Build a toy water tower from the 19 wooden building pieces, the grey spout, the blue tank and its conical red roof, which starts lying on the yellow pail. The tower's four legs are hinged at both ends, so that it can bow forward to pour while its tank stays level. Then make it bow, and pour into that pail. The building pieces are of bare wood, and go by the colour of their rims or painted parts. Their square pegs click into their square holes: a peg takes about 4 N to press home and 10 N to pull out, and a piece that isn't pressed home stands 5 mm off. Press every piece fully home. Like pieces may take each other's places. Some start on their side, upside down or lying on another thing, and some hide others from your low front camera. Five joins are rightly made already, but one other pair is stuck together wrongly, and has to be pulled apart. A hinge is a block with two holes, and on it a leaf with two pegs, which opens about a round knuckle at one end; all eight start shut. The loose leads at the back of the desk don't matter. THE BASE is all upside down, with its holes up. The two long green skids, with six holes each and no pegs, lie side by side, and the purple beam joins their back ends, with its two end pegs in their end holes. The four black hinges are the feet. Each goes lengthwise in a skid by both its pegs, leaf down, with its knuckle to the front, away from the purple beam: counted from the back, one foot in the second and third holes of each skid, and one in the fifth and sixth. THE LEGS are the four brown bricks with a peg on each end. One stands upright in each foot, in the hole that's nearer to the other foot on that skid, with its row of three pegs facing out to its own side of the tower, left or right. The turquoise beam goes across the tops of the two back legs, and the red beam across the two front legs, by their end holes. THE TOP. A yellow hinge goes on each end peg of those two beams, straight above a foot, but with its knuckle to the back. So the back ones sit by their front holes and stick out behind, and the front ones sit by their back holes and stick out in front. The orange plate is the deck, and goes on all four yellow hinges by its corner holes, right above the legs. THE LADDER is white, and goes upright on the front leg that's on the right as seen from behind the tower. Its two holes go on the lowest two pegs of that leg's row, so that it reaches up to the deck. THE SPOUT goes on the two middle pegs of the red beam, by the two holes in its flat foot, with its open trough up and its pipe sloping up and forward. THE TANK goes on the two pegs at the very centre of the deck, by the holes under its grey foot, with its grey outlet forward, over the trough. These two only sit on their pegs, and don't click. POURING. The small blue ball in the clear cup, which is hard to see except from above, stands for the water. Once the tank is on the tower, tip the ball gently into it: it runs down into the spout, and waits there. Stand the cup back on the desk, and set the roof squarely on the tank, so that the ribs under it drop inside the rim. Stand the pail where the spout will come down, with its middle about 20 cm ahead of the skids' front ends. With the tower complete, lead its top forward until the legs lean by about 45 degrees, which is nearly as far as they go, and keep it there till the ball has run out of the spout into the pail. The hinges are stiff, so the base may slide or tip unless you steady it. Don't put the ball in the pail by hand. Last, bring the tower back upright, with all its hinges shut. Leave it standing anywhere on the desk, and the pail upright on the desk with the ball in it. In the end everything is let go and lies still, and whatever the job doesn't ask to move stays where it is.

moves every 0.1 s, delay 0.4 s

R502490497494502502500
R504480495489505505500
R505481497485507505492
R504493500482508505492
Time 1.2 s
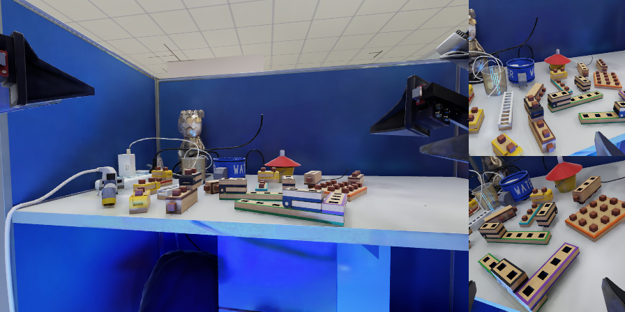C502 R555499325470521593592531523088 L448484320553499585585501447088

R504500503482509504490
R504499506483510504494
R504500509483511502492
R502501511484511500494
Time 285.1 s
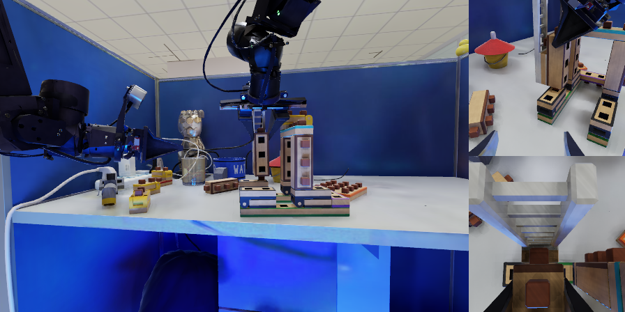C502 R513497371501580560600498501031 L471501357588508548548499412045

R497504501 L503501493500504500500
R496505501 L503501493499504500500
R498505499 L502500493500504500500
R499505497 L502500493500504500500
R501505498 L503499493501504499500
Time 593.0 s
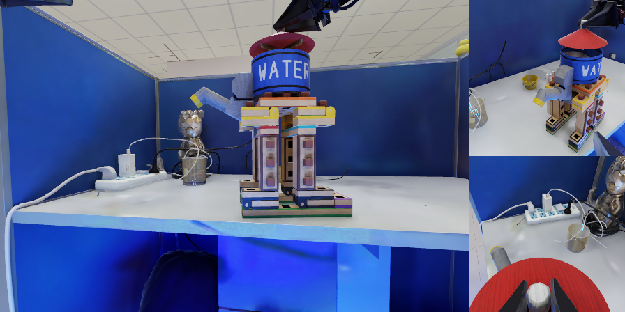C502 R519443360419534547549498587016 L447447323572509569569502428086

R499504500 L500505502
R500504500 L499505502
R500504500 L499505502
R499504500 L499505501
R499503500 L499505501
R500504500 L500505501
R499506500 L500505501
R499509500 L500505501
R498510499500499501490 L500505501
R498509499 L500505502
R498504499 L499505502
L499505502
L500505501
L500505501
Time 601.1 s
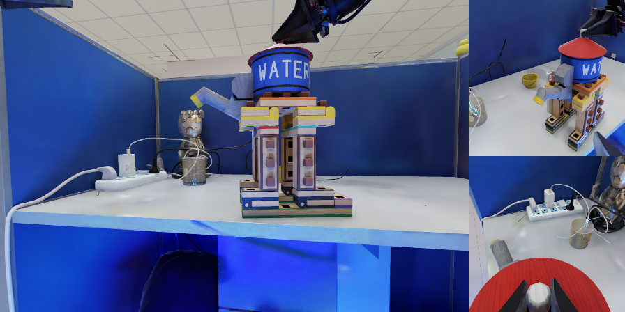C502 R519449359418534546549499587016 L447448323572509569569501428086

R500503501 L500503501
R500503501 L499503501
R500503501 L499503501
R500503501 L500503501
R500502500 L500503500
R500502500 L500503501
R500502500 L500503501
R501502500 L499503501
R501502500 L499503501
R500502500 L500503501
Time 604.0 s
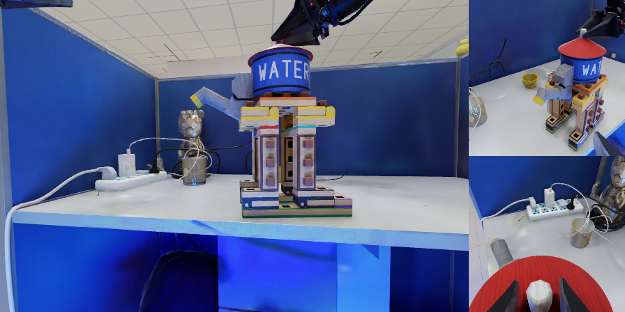C502 R519450359418535546549500587028 L447448323572509569569501428086

L499503501
L500503501
L500503500
L499503501
L500503501
L500503500
L500503501
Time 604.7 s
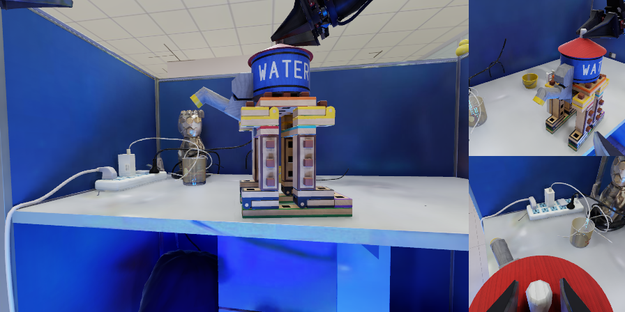C502 R519450359418535546549500587029 L447448323572509569569501428086

L500503501
L499503501
L499503501
L500503501
L500503500
L500503500
L501503500
L500503501
L500503501
L500503501
L500503501
L499503501
L499503501
L500503501
L500503500
L500503501
L500503501
R507497496 L499503501
R514494491 L499503501
R523489485 L500503501
R527485480 L500503501
R520489483 L500503501
R519494500498503499500 L500503501
R524497516496509497500 L499503501
R519500516496509497500 L499503501
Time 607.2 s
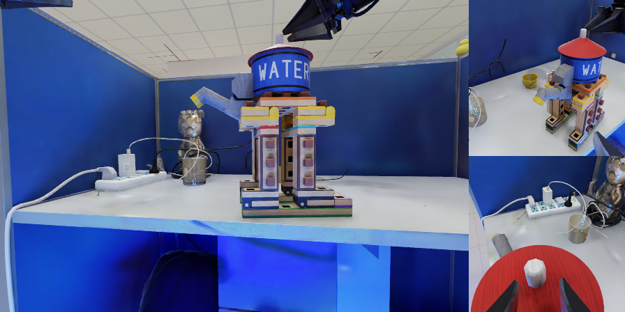C502 R527446356419535547551501586029 L447448323572509569569501428086

R515509521496509497500 L500503501
R513515528496509497500 L500503500
R514519534495511497500 L500503501
R510511522498508498500 L500503501
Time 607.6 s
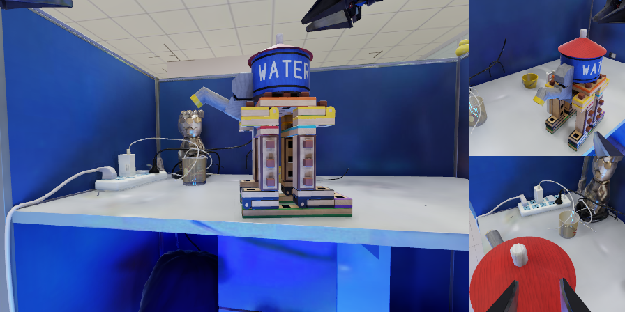C502 R534443358422537551556502583029 L447448323572509569569501428086

R509510522499508498500 L499503501
R510513527498509498500 L499503501
R512520534497511497500 L500503501
R508513522498507498500 L500503500
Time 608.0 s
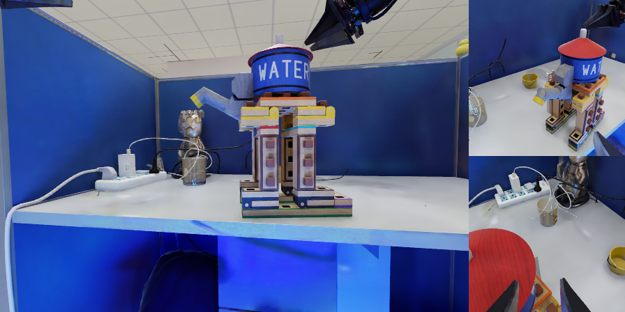C502 R538449368430543557565504576029 L447448323572509569569501428086

R508511521499507498500 L500503501
R508513526499508498500 L500503500
R511520532498511497500 L500503500
R507514521499507498500 L500503500
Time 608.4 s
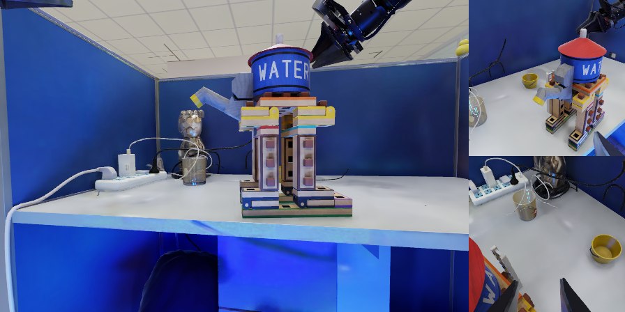C502 R542455377438547562573506568029 L447448323572509569569501428086

R507512521500507498500 L500503501
R507515526500508498500 L500503501
R509522531499511498500 L500503500
R506515520499508498500 L501503500
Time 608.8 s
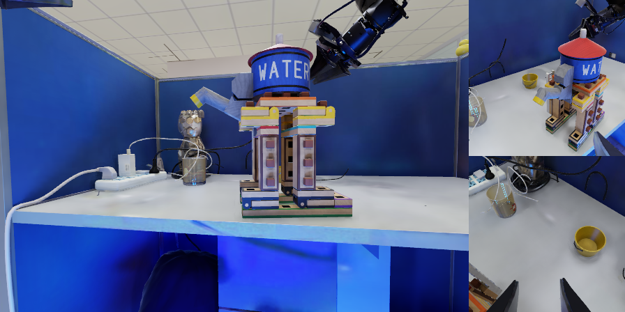C502 R546462386445551566579506561029 L447448323572509569569501428086

R506512520500507498500 L501503500
R506515525501508498500 L500503501
R507524529500510498500 L499503501
R505516519500508499500 L499503501
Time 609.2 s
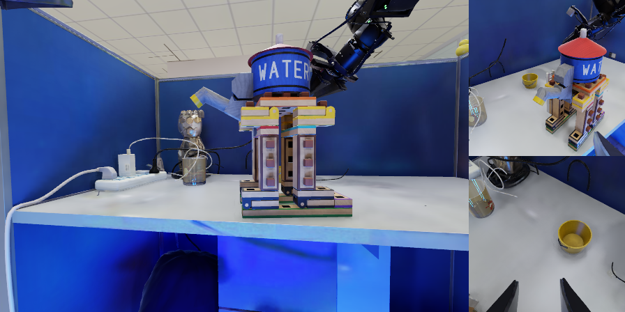C502 R548470395453554570585506552029 L447448323572509569569501428086

R505513519501508499500 L500503501
R505516523501509498500 L500503501
R506526527500510498500 L499503501
R505518518500507499500 L500503501
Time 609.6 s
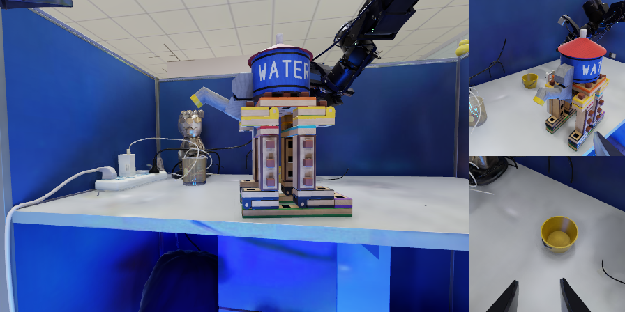C502 R550479404462557573590505543029 L447448323572509569569501428086

R505514518502507499500 L500503500
R504516522502509498500 L500503501
R503526526501510498500 L500503501
R502518516501507499500 L500503501
